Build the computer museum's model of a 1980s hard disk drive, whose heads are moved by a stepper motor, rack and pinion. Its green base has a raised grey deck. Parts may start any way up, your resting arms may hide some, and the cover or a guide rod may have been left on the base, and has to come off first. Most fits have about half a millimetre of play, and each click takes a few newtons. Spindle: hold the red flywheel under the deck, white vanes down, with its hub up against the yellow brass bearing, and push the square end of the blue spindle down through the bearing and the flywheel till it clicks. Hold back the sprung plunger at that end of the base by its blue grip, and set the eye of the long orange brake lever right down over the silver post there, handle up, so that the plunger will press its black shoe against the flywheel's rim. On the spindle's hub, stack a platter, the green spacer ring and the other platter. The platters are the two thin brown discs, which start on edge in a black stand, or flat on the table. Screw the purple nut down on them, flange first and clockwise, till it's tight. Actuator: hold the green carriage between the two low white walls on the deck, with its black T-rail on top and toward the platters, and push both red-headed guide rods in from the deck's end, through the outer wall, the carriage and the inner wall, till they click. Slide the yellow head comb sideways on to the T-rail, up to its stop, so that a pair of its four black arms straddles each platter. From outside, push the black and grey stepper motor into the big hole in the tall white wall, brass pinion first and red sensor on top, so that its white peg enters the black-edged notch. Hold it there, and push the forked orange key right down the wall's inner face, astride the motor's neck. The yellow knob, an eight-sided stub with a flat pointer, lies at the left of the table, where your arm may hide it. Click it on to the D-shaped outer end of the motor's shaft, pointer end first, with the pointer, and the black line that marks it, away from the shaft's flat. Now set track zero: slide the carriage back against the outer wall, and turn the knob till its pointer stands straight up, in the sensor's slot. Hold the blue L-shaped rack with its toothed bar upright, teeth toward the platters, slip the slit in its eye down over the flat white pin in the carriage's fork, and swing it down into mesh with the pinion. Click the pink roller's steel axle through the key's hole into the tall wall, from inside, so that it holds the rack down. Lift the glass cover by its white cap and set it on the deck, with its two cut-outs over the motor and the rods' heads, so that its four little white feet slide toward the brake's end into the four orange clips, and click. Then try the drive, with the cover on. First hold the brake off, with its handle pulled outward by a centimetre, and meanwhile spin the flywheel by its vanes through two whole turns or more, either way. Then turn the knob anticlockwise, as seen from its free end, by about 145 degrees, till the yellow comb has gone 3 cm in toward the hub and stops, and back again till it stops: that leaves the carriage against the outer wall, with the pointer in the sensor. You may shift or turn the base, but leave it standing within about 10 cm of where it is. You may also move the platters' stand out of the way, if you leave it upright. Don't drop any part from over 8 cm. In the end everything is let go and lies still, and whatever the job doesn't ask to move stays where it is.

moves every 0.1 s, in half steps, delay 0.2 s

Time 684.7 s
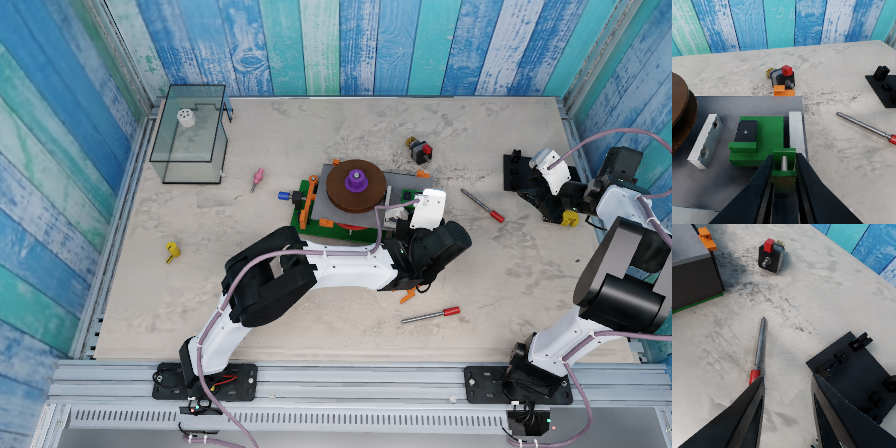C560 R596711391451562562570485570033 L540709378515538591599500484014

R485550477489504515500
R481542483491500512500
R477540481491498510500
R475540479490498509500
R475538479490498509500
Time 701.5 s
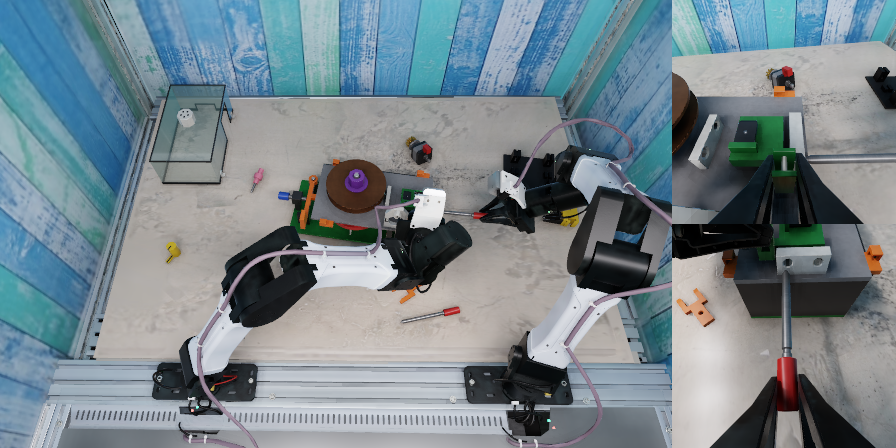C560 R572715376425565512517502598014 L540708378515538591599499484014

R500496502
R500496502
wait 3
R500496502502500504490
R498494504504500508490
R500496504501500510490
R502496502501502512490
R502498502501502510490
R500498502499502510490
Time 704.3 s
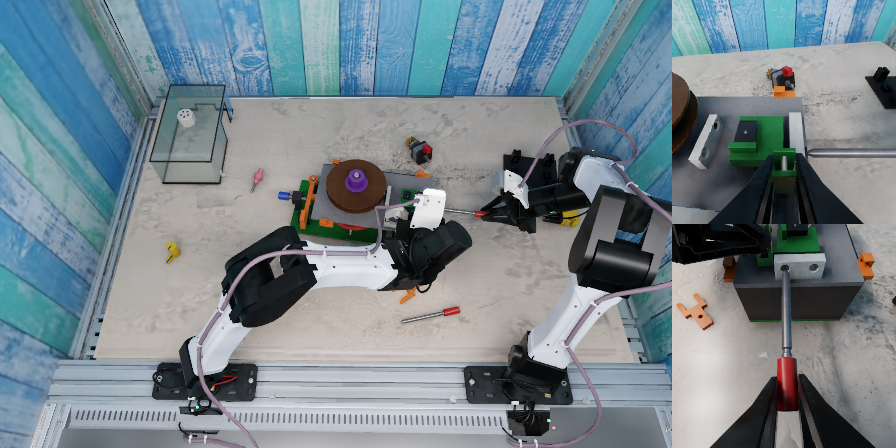C560 R573714376423562513518501598014 L540708378515538591599499484014

R496500502
R494500504
R492500502
R488500501
R488500501
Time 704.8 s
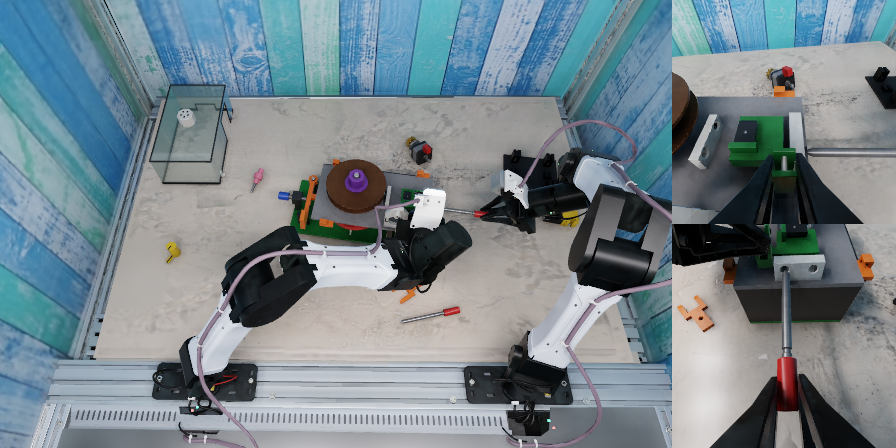C560 R572714376422561513518502598014 L540708378515538591599499484014

R492500502
R494500502
R494500502
R494500502
R492500502
R494500502
R494500502
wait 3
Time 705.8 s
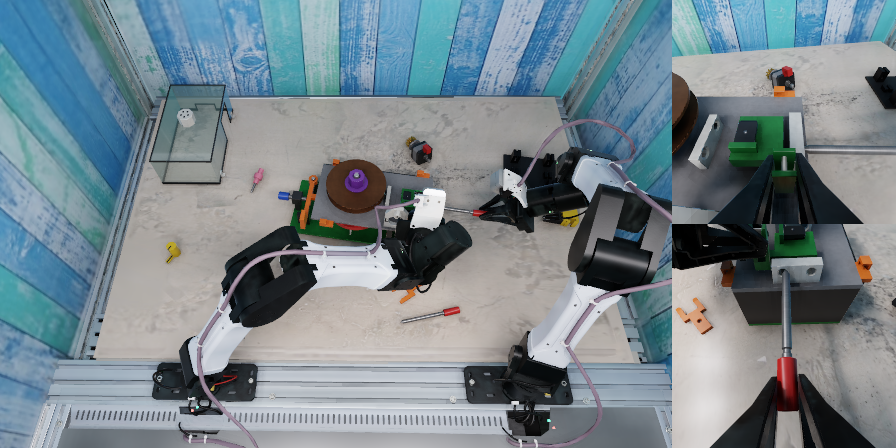C560 R572714377422561513518502598014 L540708378515538591599499484014

hold
R498498496
R498496496
R498496498
R498496498
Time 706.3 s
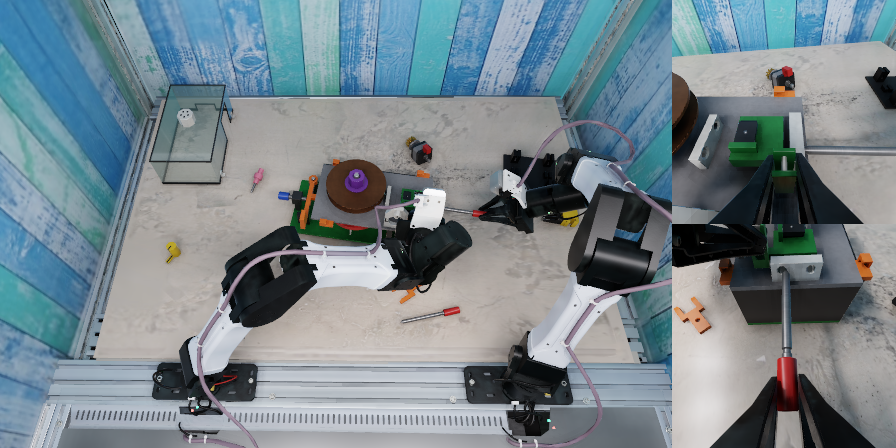C560 R572715377422561514519502598014 L540708378515538591599499484014

R498496498
R498496498
R498496498
R498496498
R498498498
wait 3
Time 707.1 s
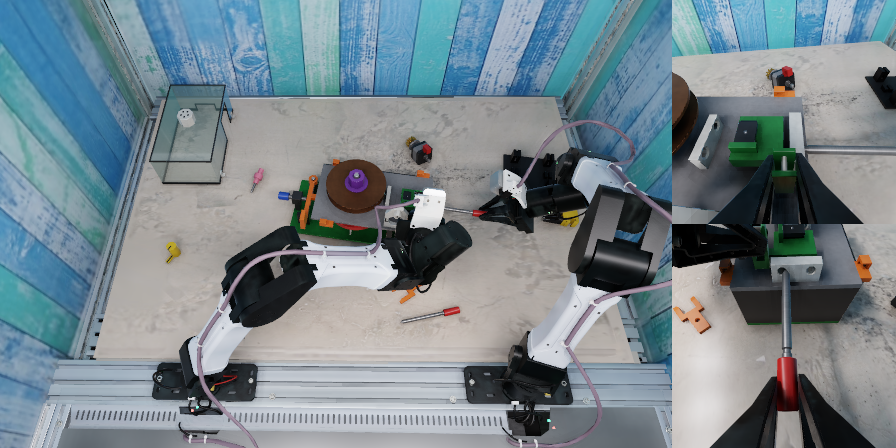C560 R572714377422561514519501598014 L540708378515538591599499484014

R506498496498498500490
R512498495498496498490
R512498495
R512498497
R514500505
R514500505
R512502503500502498490
R506506502
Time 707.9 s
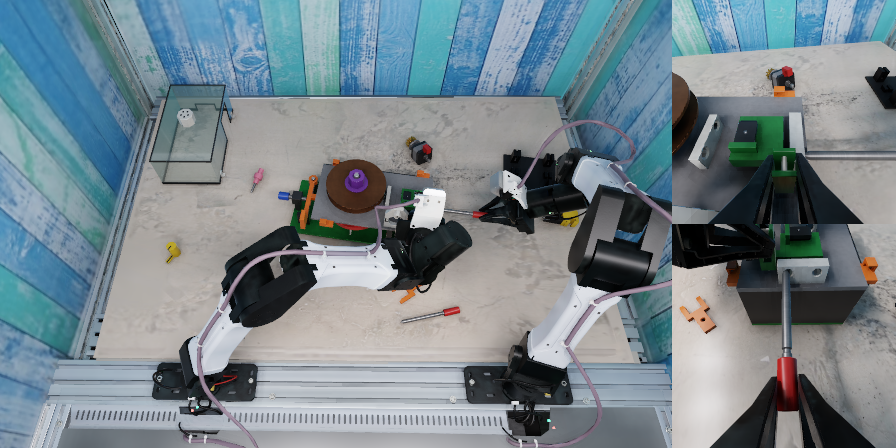C560 R572713376422561513517501599014 L540708378515538591599499484014

R500510504
R496508504
R494508506
R492508504
R492508504
R492508504
R492508504
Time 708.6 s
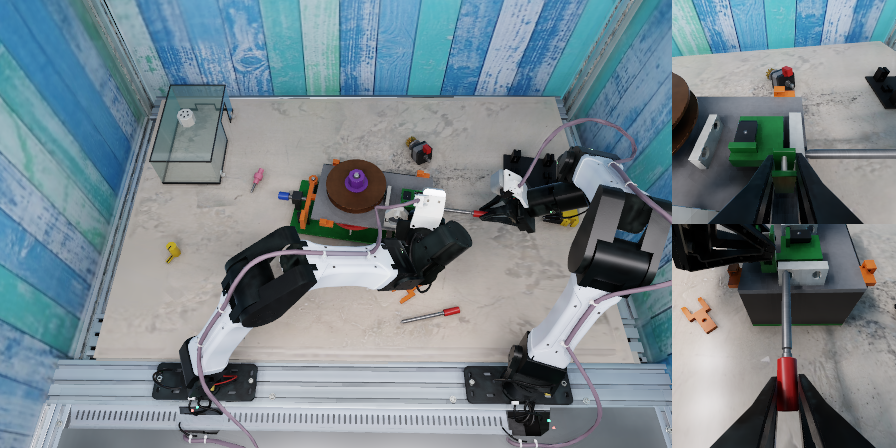C560 R572713376422561512517502599014 L540708378515538591599499484014

R492508504
R492508504
R492506504
R496500504
hold
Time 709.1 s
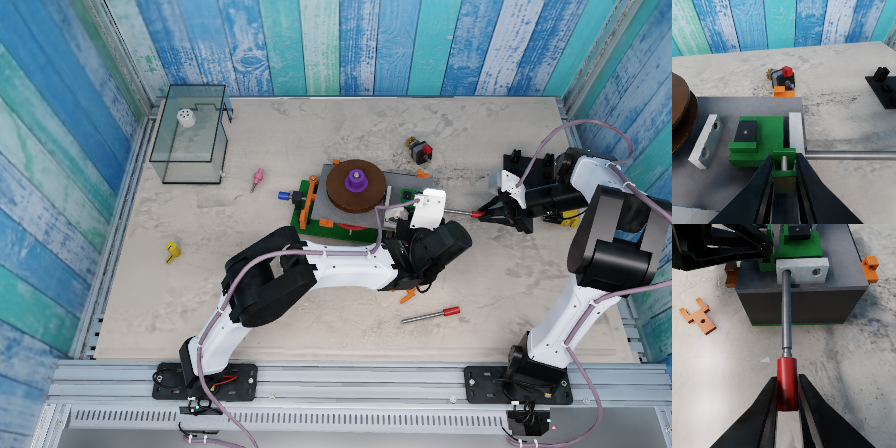C560 R571714376422561512518503598014 L540708378515538591599499484014

hold
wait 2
R494498506
R486498509
R481498511502504500490
R483498513
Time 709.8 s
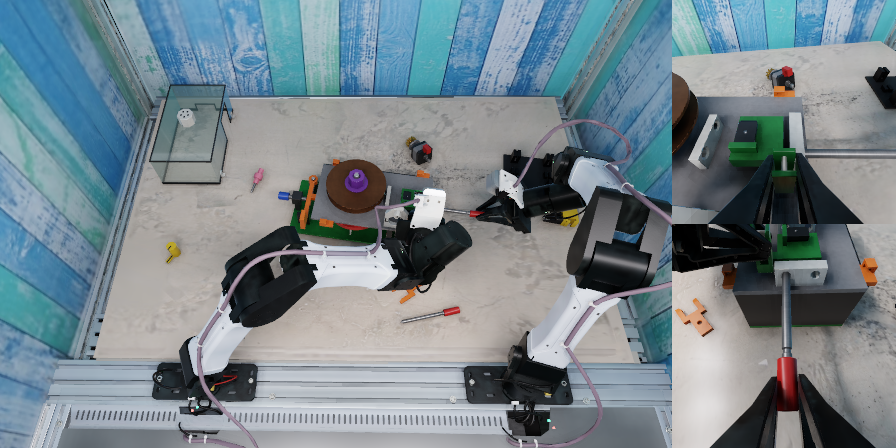C560 R570714377422561513518502598014 L540708378515538591599499484014

R486498509502502502490
R486498509
R484498505
R482500503502498502490
R486498503
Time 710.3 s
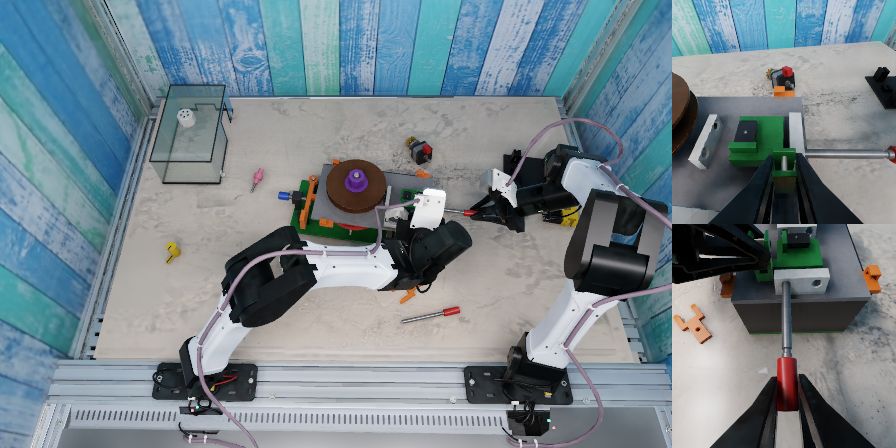C560 R567714377422562513518502598014 L540708378515538591599499484014

R490498503
R492498502
R492498502
R492498502
R494498502
R494498502
R496498502
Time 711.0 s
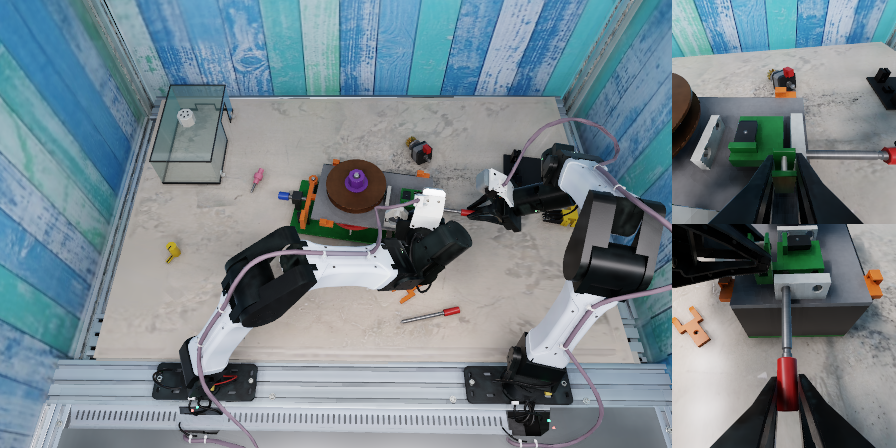C560 R565714377423562514518501598014 L540708378515538591599500484014

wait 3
R496498502 L506500496500504498490
R492498504 L512498495500506496490
R488498505 L518496493498508492490
R486498507500502502490 L520496491498508492490
R488498507 L521496489500508492490
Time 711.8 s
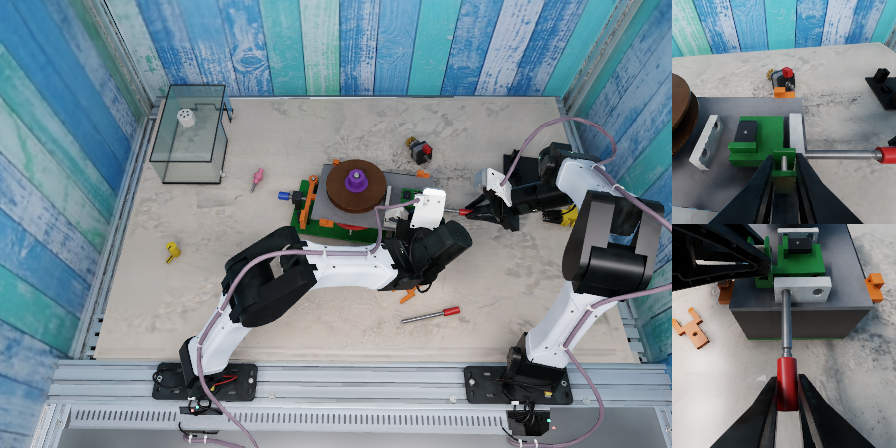C560 R564714378422562513517501598014 L540708378515538591599499484014

R486498507 L516496491500506494490
R484498507 L514496491500506494490
R486498507 L512496491500506496490
R486498507 L512496491500506496490
R486496507 L512496491500506496490
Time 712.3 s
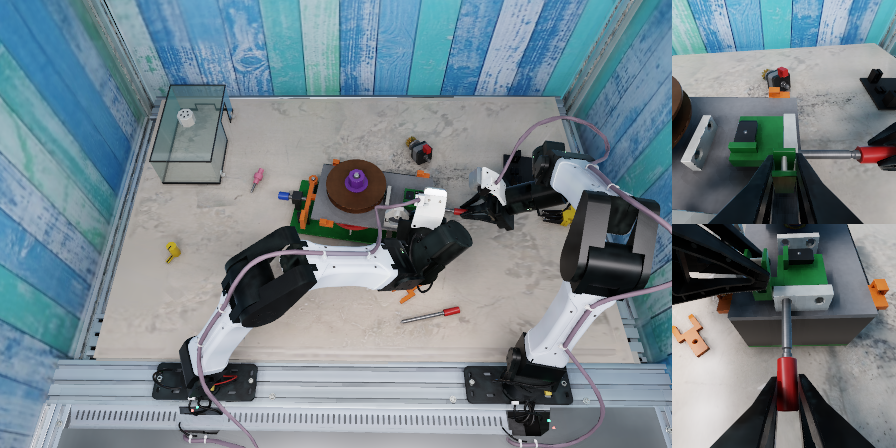C560 R561714378422561512518503598014 L541708378517538591598497482014

R488496507 L512496491500506496490
R486496507 L510496493500504496490
R486496507 L510496493500504496490
R486496507 L510496493
R488496507 L504498496502502498514
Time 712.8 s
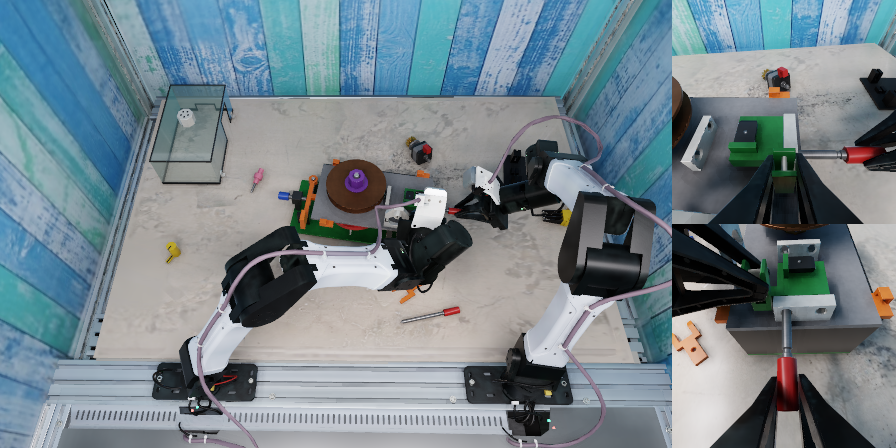C560 R559714378422561512518503598014 L541708378517538591598497482014

R490496507 L498498498502500498505
R490496507 L492500502502496502500
R490496507 L480500509502492506500
R492496508 L481500511502492506500
R488496507 L484500509502494506500
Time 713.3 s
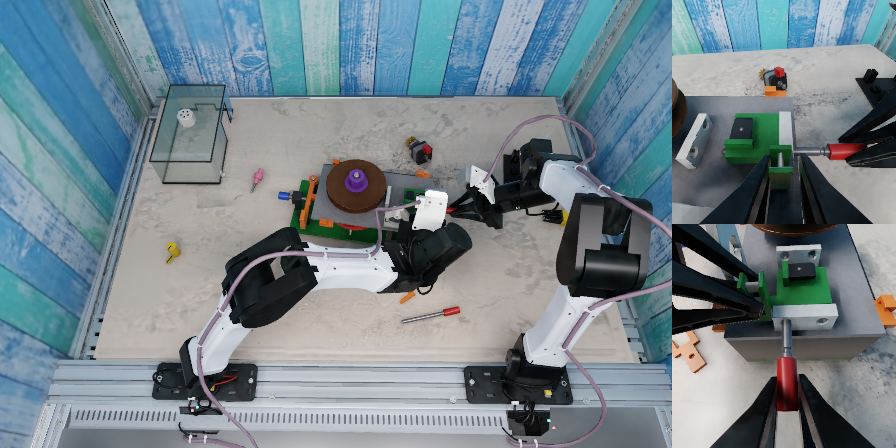C560 R556714379421561512518504598014 L542708377519537591598496481020

R486496507 L484500509502494506500
R488496507 L484500509502494506500
R486496507 L484500509502494506500
R486496507 L484502509502494506500
R486496507 L484502509500494506500
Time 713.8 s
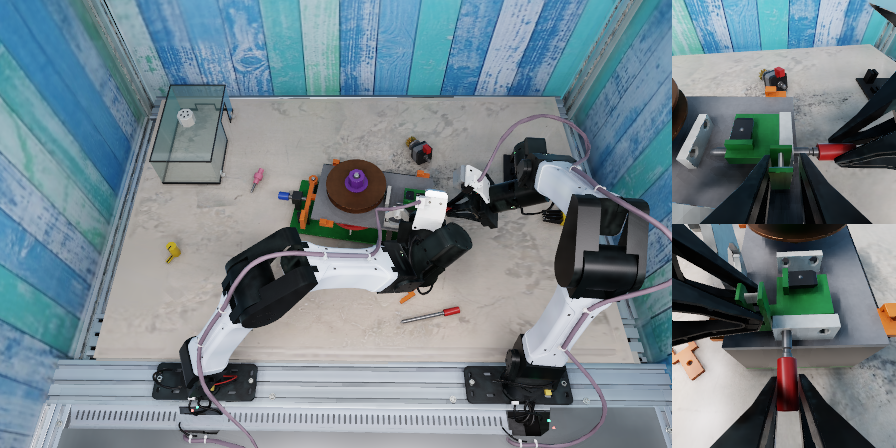C560 R554714379421561512518503598014 L542708377519537591598497481019

R486496505 L486502509500494504500
R486496503504500498490 L486500507500494504500
R488496501 L486502507500494504500
R492496502 L486502507500494504500
R494496500 L488500505500496504500
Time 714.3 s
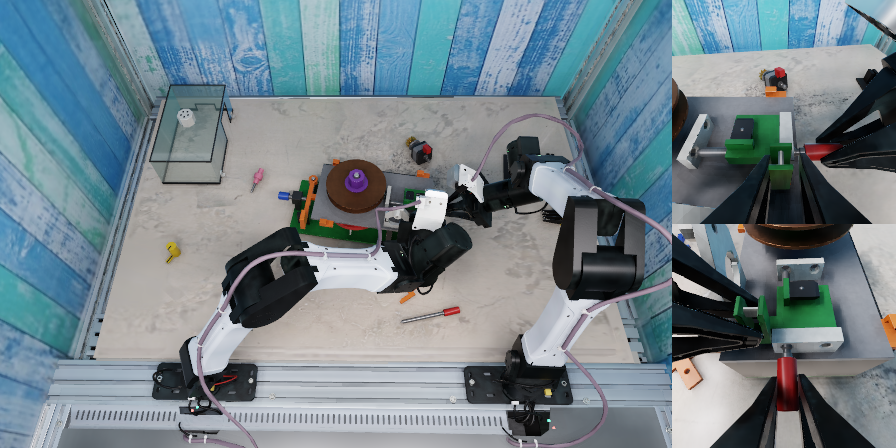C560 R551714380421560512518503598014 L542708377519537591598497481019

R498496500 L492500504
R498496500 L494498502
R498496500 L496496502
R498496500 L498496502
R500496500 L500496502
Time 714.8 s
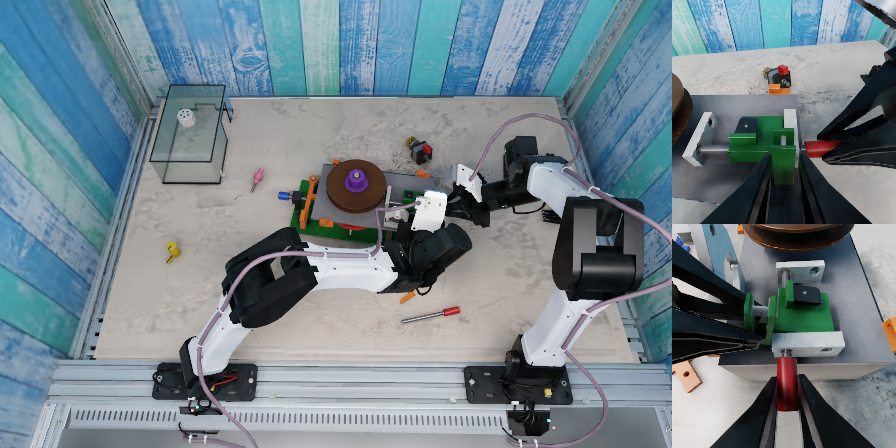C560 R550714380421560512518503598014 L541709377517538591598499482019

L500496502
L500496502
L500496502
L500496502
L500496502
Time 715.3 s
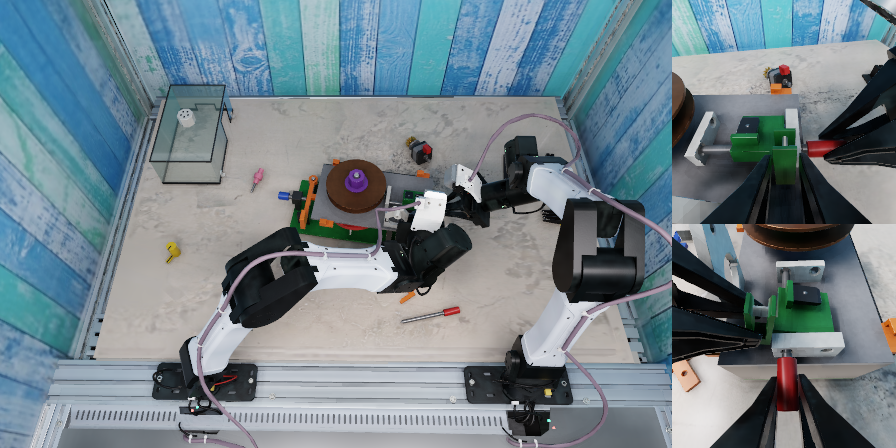C560 R550714380422561513518502598014 L541709377516538591598500482019

L500496502
L500496502
L500496502
L500496502
L500496502
L500496502
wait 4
R486492501496496506490
R476488501491494510490
R468486502487494511490
R470486502489494511490
R470488502489494513490
R473486511505494512490
